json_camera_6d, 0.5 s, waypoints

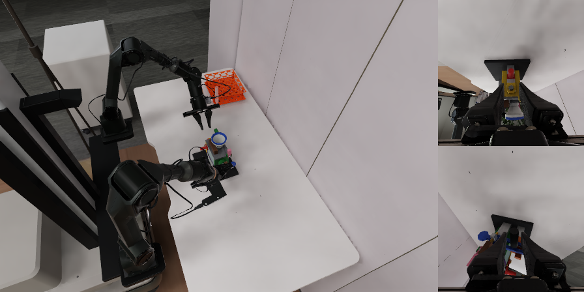R -12 121 1008, 18 22 96, -88 48 6, 28. L -59 -86 1157, 24 94 23, 93 -29 23, 28. Camera 959, 0 -63 -78
{"right": {"position": [-0.012, 0.121, 1.008], "rotation": [0.446, 0.851, -0.277, -0.876, 0.479, 0.060], "gripper": 0.028}, "left": {"position": [-0.059, -0.086, 1.157], "rotation": [-0.286, -0.156, 0.946, 0.928, -0.293, 0.232], "gripper": 0.028}}

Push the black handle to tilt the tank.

{"right": {"position": [-0.025, 0.107, 0.945], "rotation": [0.452, 0.847, -0.279, -0.874, 0.483, 0.052], "gripper": 0.029}, "left": {"position": [-0.059, -0.086, 1.157], "rotation": [-0.285, -0.156, 0.946, 0.928, -0.294, 0.231], "gripper": 0.029}}
